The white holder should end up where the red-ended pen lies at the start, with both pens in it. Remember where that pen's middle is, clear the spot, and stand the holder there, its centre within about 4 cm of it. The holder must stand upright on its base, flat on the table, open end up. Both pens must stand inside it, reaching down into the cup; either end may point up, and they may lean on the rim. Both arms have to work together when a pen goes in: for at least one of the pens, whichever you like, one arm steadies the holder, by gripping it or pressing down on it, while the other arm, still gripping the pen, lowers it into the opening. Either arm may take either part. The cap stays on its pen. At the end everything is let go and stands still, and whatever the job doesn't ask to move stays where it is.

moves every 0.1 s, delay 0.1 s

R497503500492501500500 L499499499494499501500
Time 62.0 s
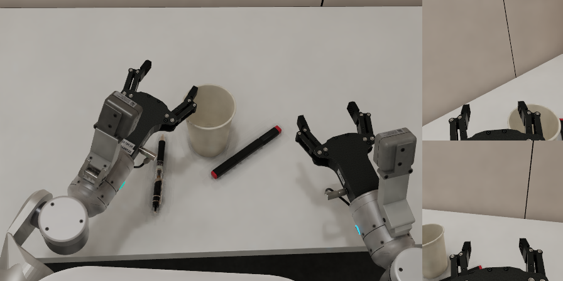C559 R546677369471503596596499529072e584676227 L490672380547497588587518454072e420674251

R494507501485503501500 L498498497488497503500
R491502501484503502500 L497492496487496503500
R491502502484503502500 L497492496487497502500
R491501502484503501500 L497492497487497502500
R491501502483503501500 L498491498488496502500
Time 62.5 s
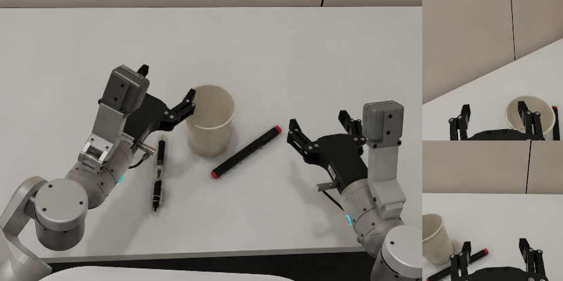C559 R544682369475526593597508524072e581677230 L489672379543518589588513455072e419674251

R491500503484503502500 L499490498488496502500
R493500503484504502500 L499492497487497502500
R493501503484504501500 L498491498488497502500
R492501504484503502500 L498491499488496503500
R492503504483503502500e475495534 L499492499487496503500
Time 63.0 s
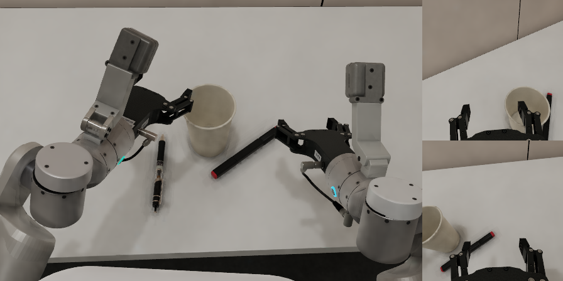C559 R539686369479557580598517513072e569679243 L488671377534545583591508459072e425674259

R493503503483504502500e503490540 L500492499487497502500
R493502504484503501500 L499493499487497501500
R494506502481503499500e520482545 L496495500488496504500
R494507503480504499500e504482544 L493498499485496506500e468463544
R495506503480505499500e527472549 L494499498483496506500e479464544
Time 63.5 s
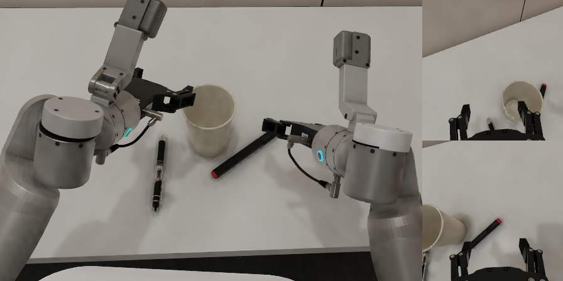C559 R535689369480577561597525501072e571674260 L488670375528563572593501462072e425667274

R494504504487511501494 L492498499483495506500e491466541
R501505505493516499494e554461536 L492498499483495506500e472444546
R499507502495516499490e542459532 L493497499483496506500e461424547
R498505503496517500494 L486497503485495508500e467420540
R497504503496517500491 L486497504488495507500
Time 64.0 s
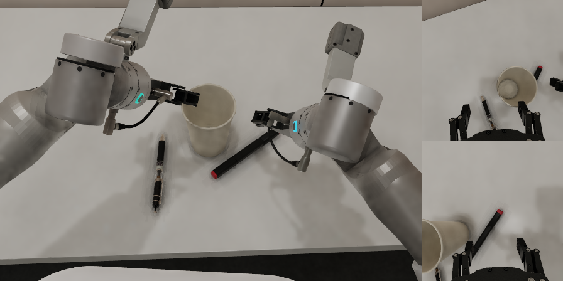C559 R531692370488586549592528473063e588658278 L488671373520584551595497468072e414645293

R496505502496516500494e509462528 L490500500488496506500
R499504504496516500491 L491515497488496505486e500464514
R498503504497516501494 L490527498489496504486
R498501503498510500500 L495524497492498502490
R497502502498509500493e494483513 L499524498493499502488
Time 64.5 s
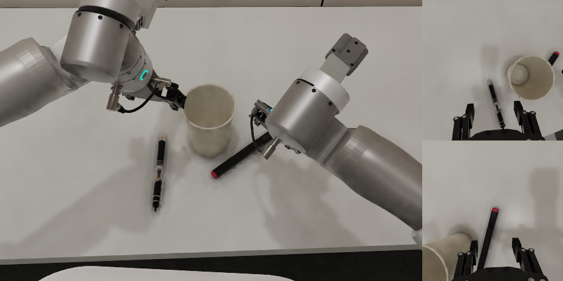C559 R529695370498590544580528447052e591644289 L484676372510593535597499474061e412625302

R497502502497511501494 L499528498493498502490e507489507
R496502503498510501500 L499531497493498502493e506487507
R499500503499506500500 L496515501497499502500
R499501501499505500494 L499512500497499501490
R499501501499505500494 L500513499496499500490
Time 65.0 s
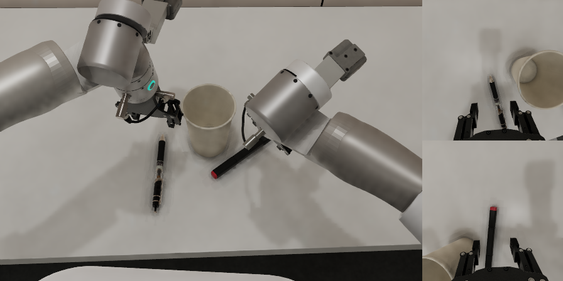C559 R528696371503592540569527433045e587638294 L483688371506597525597500477047e416622304

R498501500499505501500 L501515498496499500494e506493504
R499501501499505501500 L500514498496499501500e505491504
R499501501499504500500 L498508500
R499500501 L500507500498500501500
R499500501499502500500 L500508500
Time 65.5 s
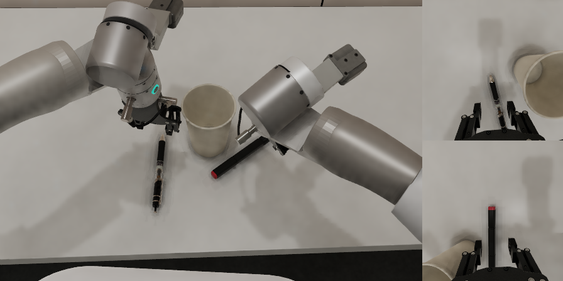C559 R527697371505592538564526427040e585635296 L483694371504598520598500478040e418621305

R499500500499503501500 L500509499498500500500
R499500501500503500500 L500509498498499500500
L500506499e503496502
L501503499e502495502
hold
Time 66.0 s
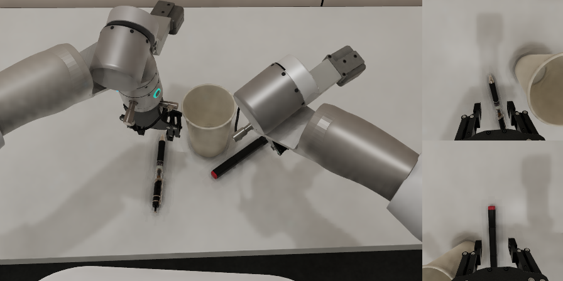C559 R527697371506593537561526425040e584635296 L483697370504598517598500479040e420621306

hold
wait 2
R501513506500501500491 L502514502500500500494
R503527513500501500491 L503529505500500500494
R503523508499500500494 L502524501
R503521506499500500492 L501522500499500500494
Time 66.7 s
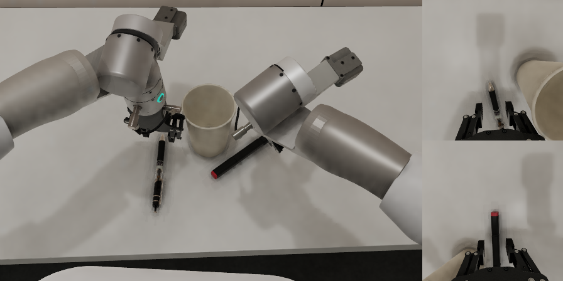C559 R527702374506593537560526425032e582636296 L484703372504598518598500479035e422623306

R502524510500500500493e488517495 L502524504500500500495
R503523507499500500495e488518494 L501524501
R500518502 L501516500e507515498
R500507502500500500475 L500508500499501500469e504512497
R500503500500500500475 L501504498499500500469
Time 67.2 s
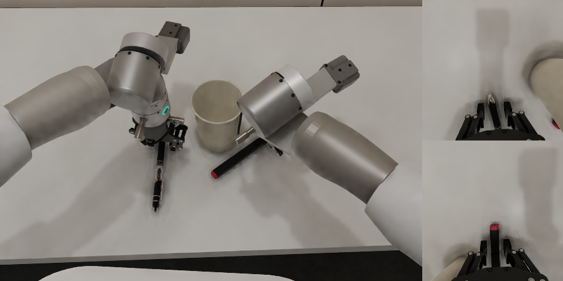C559 R528711378506593537560526425020e578641295 L484711373504598517598500479024e425628306

R499502499500500500486 L500501500500500500481
R499502499499500500489 L500500500500500500489
R500502499499500500489 L500500499500500500490
R500501499500500500489 L500500500500500500490
R500479499 L500478499
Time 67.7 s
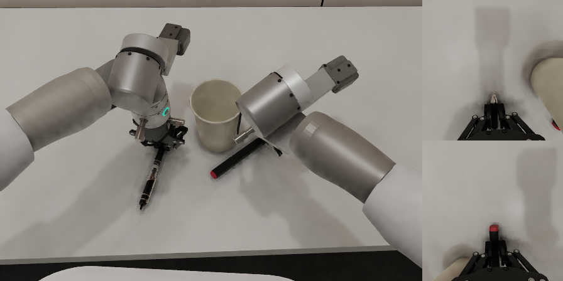C559 R528711378506593537560526424012e578641295 L484712373504598517598500479011e426629306

R500457499 L500457499
R500464504 L500465504
R500486504e501500500 L500487504
Re499505498
R499502499
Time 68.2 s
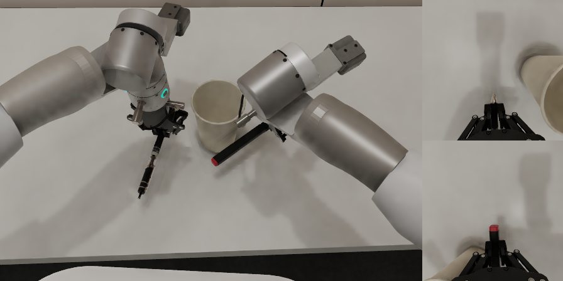C559 R529700378507593537560526425012e579638296 L485701373504598517598500479011e424625306

hold
hold
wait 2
R499490500505495499490 L496492500506502497490
R499480501511490497490 L494484501513505493490
R498475501513487496490 L493479500515506491490
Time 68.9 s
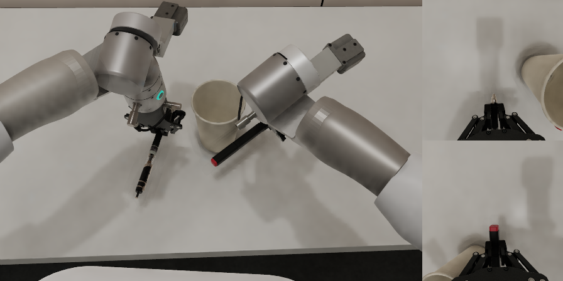C559 R528697378506591542564529429012e581638296 L484699373507597523597498476011e419625304

R498476500513487496490 L495480498515506491490
R498474500514488496490 L495480499515506491490
R498474500514488496490 L494480498515506492490
R497474500513487496490e522483498 L494479499515506492490
R498474500513488495490e522480498 L494480499514506491490
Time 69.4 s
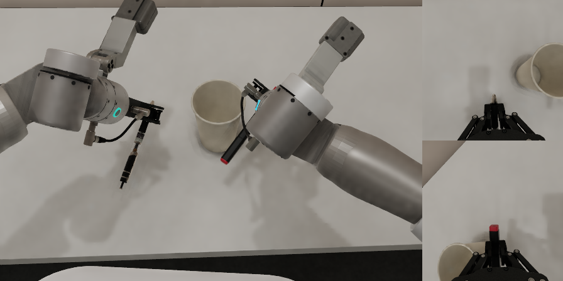C559 R527686379502579561578537450012e591637293 L480689375524586545594492466011e401626294

R500472501514488495490 L493480499515506491490
R498474500514488496490 L493481499515506492490
R499475500513488496490 L494481498514506492490
R498475500513488496490 L493481499514505492490
R499474500513488496490 L492480499515505492490
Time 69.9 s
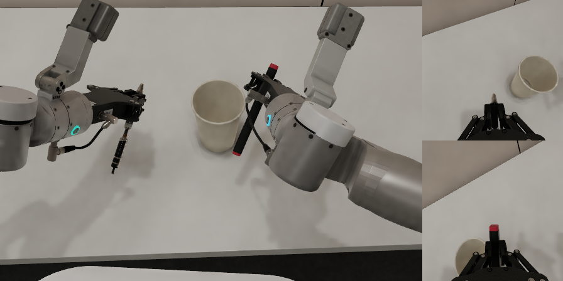C559 R525673379493563577590538478012e601630290 L478679375543566562587488453010e388625281

R499476499513488496490 L493481498515506492490
R498477500513488495490 L492482498514506492490
R496479500513488495490 L492483498514506492490
R493481501513488496490 L492483499515506492490e494504483
R492484501513489496490 L491484500514505492490e496505486
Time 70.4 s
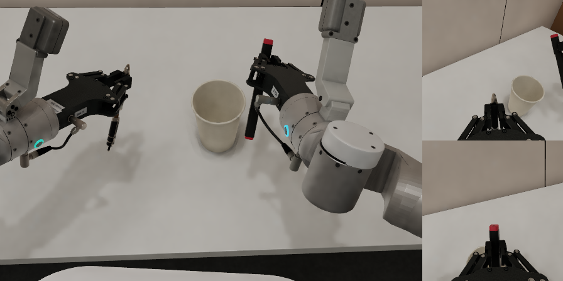C559 R523661380479544587594532507012e608626285 L474667375559539571579489440010e381623270

R489487501513489496490 L490483501514505492490
R486489501513488496490 L490482501515505492490
R484493503513489496490 L490483501515505493490
R483495504513489496490 L491483500515505493490
R480499503511489496490 L492483501513505493490
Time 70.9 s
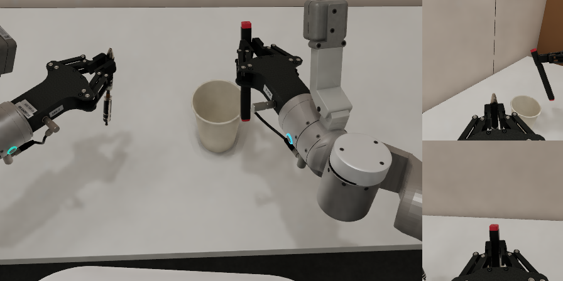C559 R515653382460522589592518536012e611625283 L470656375571507570571495429010e380626266

R483501503509491496490 L494487501511504494490
R485501502508493497490 L495488502509503495490
R492501501504497499490e496506501 L498494501505502497490
R493501501503497499490 L500498501
R492501501504496499490
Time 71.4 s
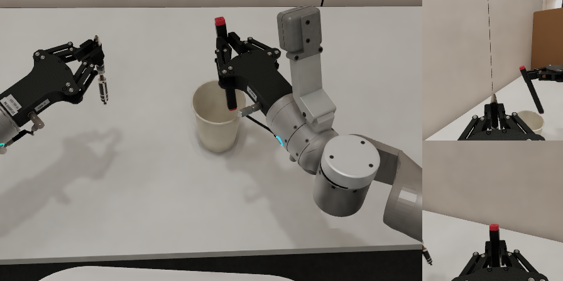C559 R508653383450513586587507549012e608627285 L467650376574490566566500425010e381628267

R492500501504496499490
R493502500503497499490
R493501501504497499490
R493502501504497499490
R494503501502497499490
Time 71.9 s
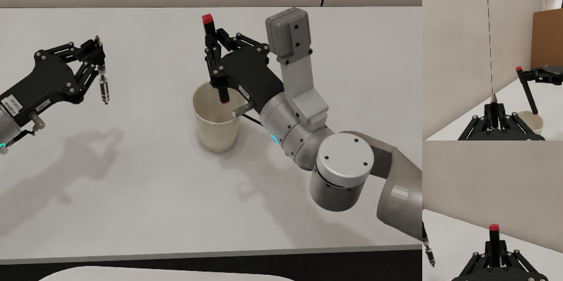C559 R504652383446508583584502554012e606628286 L468650376574490566566500425010e381628267

R497502500
hold
hold
hold
R500515499
R499530500
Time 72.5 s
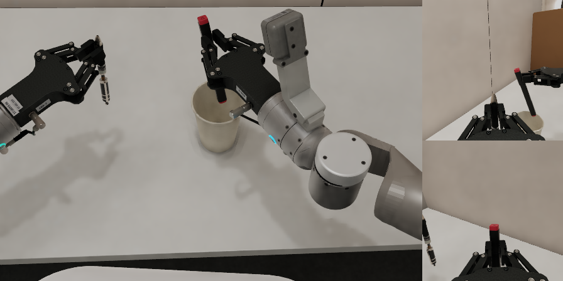C559 R503653384443507582582500557012e606628287 L468650376574490566566500425010e381629268

R499532499
R500531499
R500531500
R499532499
R499526499
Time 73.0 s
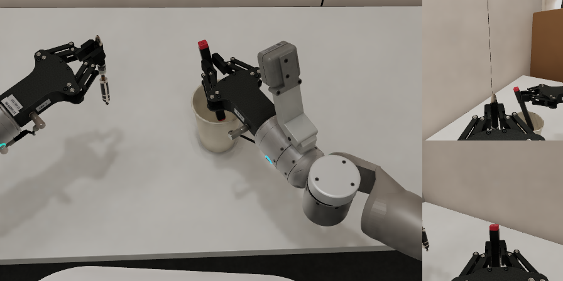C559 R503667384443507582582500557012e602634287 L468650376574490566566500425010e381629268

R499521500e494515496
R500520499e495514496
R501516500
R500509500
R499507500
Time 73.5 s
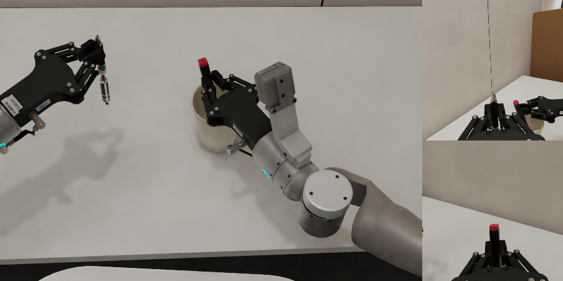C559 R503676384444507582582500557012e599640286 L468650376574490566566500425010e381629268

R499508499
R500509499
R500510499
R500509499
R499508499
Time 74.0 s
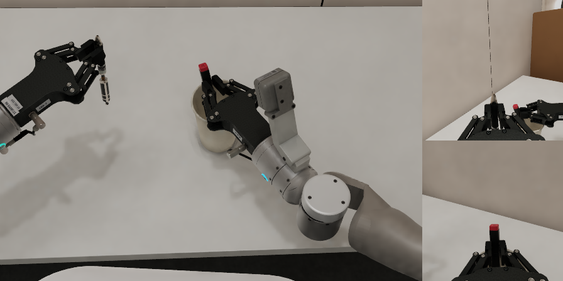C559 R503680384444507582582500557012e598641286 L468650376574490566566500425010e381629268

R499505499500500500523
R499502499500500500523
R500501499500500500519
hold
hold
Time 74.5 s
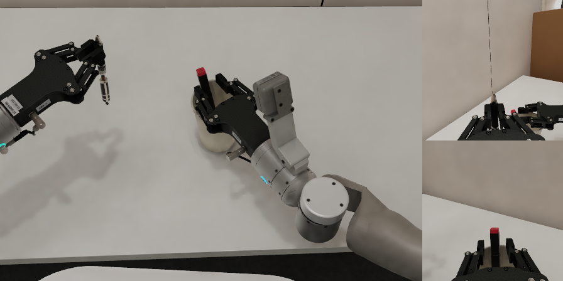C559 R503681384444507582582500557033e597642286 L468650376574490566566500425010e381629268

hold
hold
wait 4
R508498488500500500515
R517495476500500500515
R523495471500500500510
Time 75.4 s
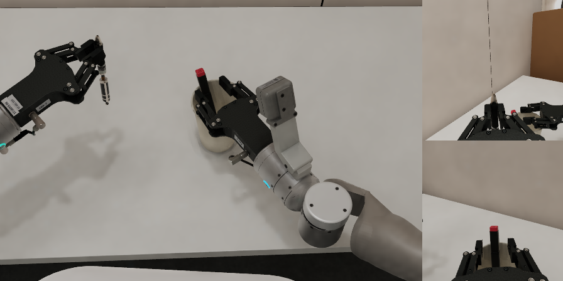C559 R505680381444507582583500556042e600641284 L468650376574490566566500425010e381629268

R513497481
R513502481497500498515
R518503475495500497515
R523504471495500496510
R513501483497500498500
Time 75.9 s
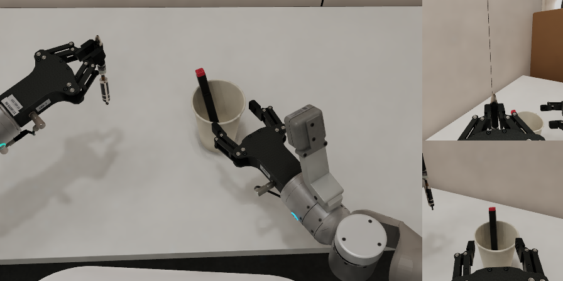C559 R512681370444511582583500556061e610638277 L468650376574490566566500425010e381629268

R509512488496500497510
R510524488494500495510e507502490
R512529487493500494507e507503489
R506515492496500497500
R501512500497500499500
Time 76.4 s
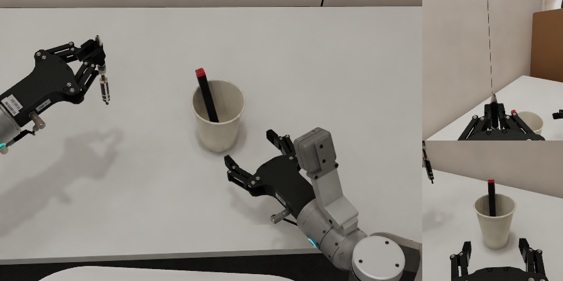C559 R518689361445523580583500556072e615637272 L468650376574490566566500425010e381629268

R498515504497500498500
R498517504498500498500
R497514503498500499500
R498513502
R498509501499500499500
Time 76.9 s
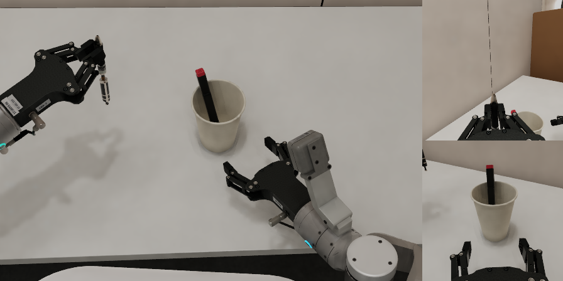C559 R518696362446527579583500556072e613638273 L468650376574490566566500425010e381629268

R499508501499500498500
R499508502
R499508502499500499500
R499508501
R499505501
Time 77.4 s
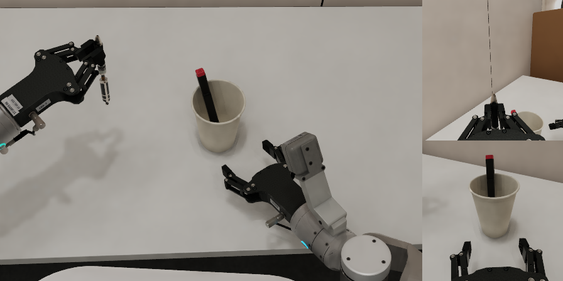C559 R517700363446530579583500556072e612640274 L468650376574490566566500425010e381629268

R499503500
R499500500
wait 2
R493506511
R486511522
R484510525
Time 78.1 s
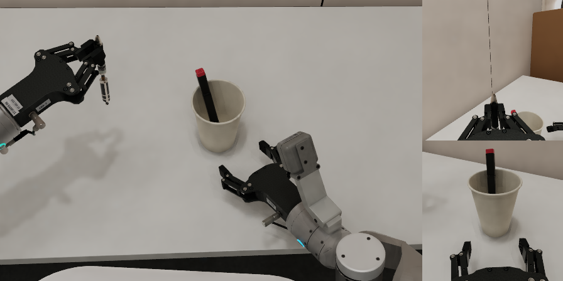C559 R515703365446530579582500557072e609641276 L468650376574490566566500425010e381629268

R486507524
R487505522
R487503521
R487501520
R488500519
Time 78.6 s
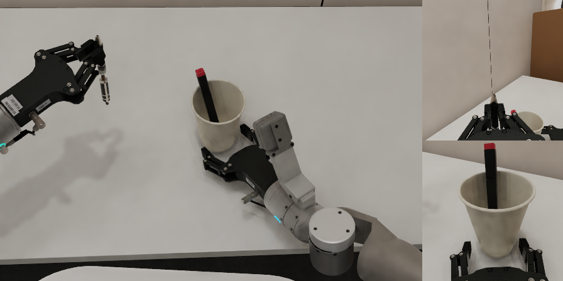C559 R509707375446530579582500557072e600645282 L468650376574490566566500425010e381629268

R492499513
R497498507500500500494
R500498503499500500494
R500497503500500500488
R500497502500500500488
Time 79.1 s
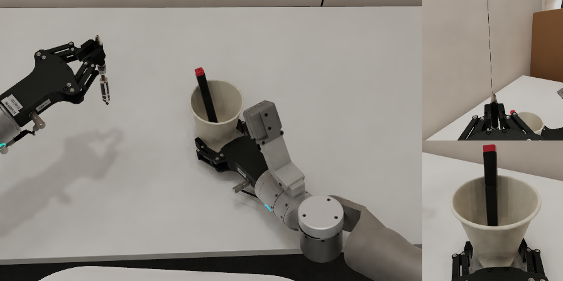C559 R506708379446531578583500557067e596646284 L468650376574490566566500425010e381629268

R500497502500500500488
R500497502501500500494
R501497502501500500494
R501483502500500500494
R501470502500500500504
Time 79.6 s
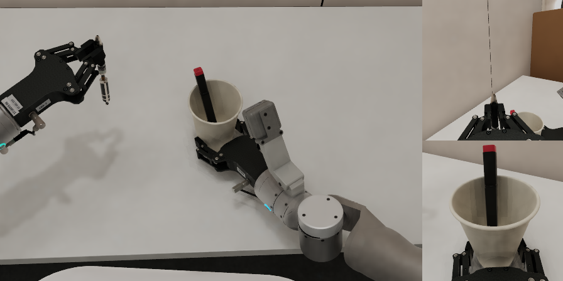C559 R506707379446532578582500557065e596646284 L468650376574490566566500425010e381629268

R500473504e509494498
R500488503e503501497
hold
hold
hold
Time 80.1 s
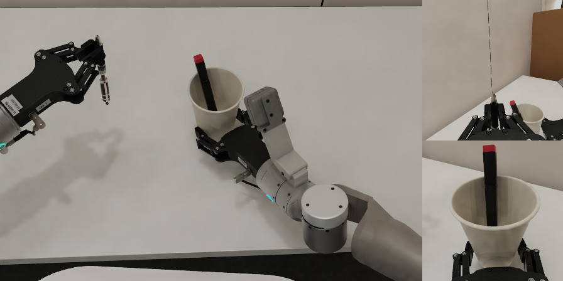C559 R506700380446531578582500557065e599644283 L468650376574490566566500425010e381629268

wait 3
R511501495500502500500 L515500499
R522503489500504500500 L530499498
R525504487500504500500 L537499496
R521507487500503500500 L536498497500500500490
R520510489500503500500 L536498497
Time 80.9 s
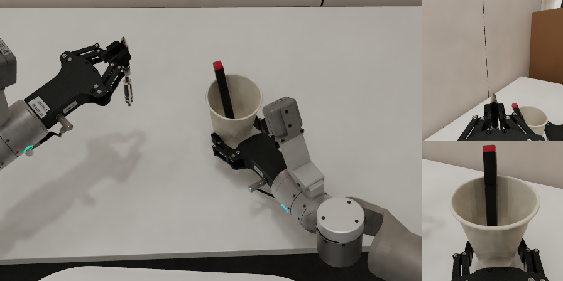C559 R514701376450530581585500553065e604644280 L478650375574490567567500426010e384631271

R518511489 L536497496500500499490
R510513493 L535498497
R503514497 L537499497500499500490
R500514498 L536498497
R500509499 L537497495
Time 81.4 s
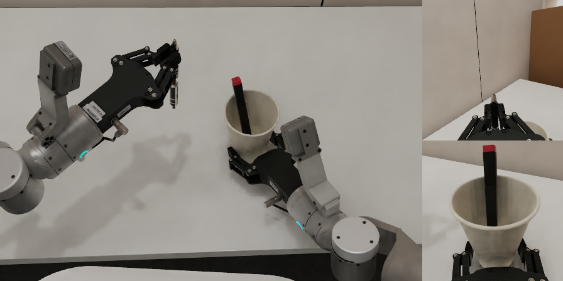C559 R520706373452530582586500551065e606644276 L495650374572490568569500427010e389636276

R499504499 L535498497e517515511
L533498497e517515510
L520499498
L516499499500499500490
L515500500
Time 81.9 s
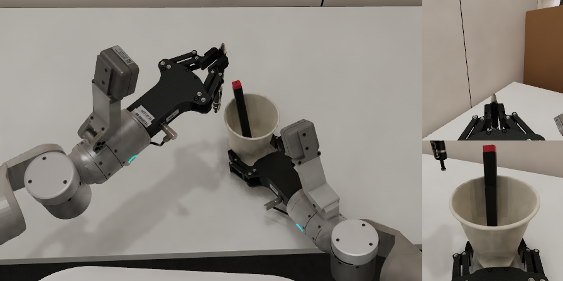C559 R520707373452531582586500551065e606645276 L509649372572489568569500427010e396641281

L517499498
L513499499
L510500500
L508500500
L508500500
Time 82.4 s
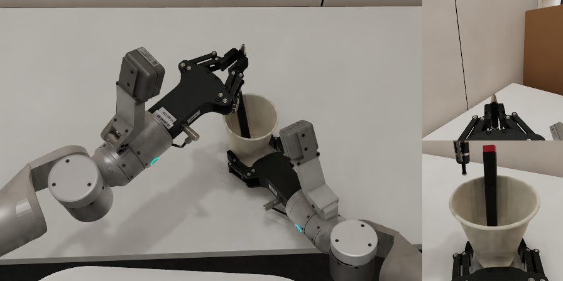C559 R519708372451531582586500551065e606645276 L516649371572489569569500428010e400643284

L508500500
L508500500
L506500500
L503500500
hold
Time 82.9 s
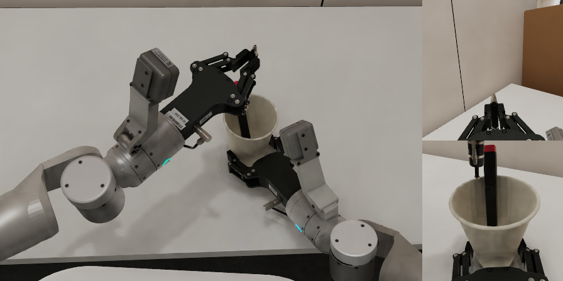C559 R519708372451531582586500551065e606645276 L519649371572489568569499427010e403644285

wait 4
L499515500
L499530500
L500530499
L500529499
L500530499
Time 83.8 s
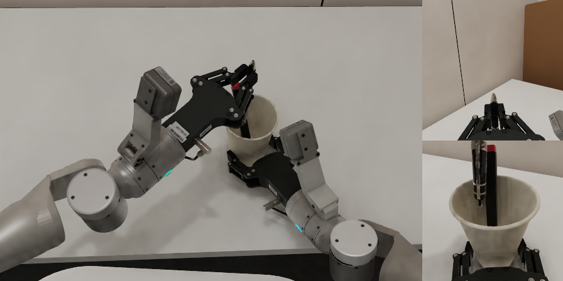C559 R519708372451531582586500551065e606645276 L519657371572489569569500428010e404647284

L500530498
L500524499
L500520499
L500520499
L500517499
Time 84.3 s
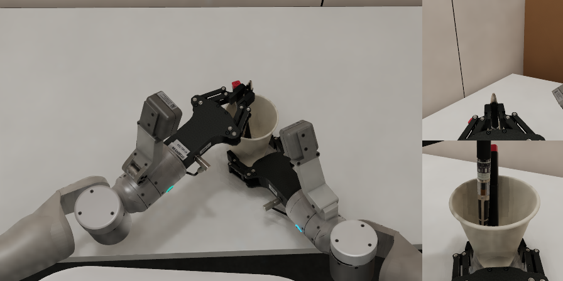C559 R519708372451531582586500551065e606645276 L519669371572489569569500428010e408651283

L500510499
L500508498e503507496
L500507498e504507496
L500509500
L500508500
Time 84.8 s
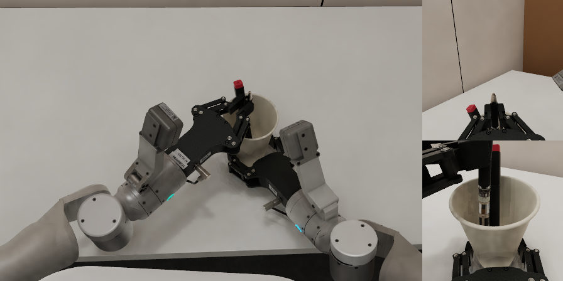C559 R519708372451531582586500551065e606645276 L519674371572490569569500428010e409653282

L500507500
L500508499
L500505499500499500528
L501503498500500500528
L501501499500500500522
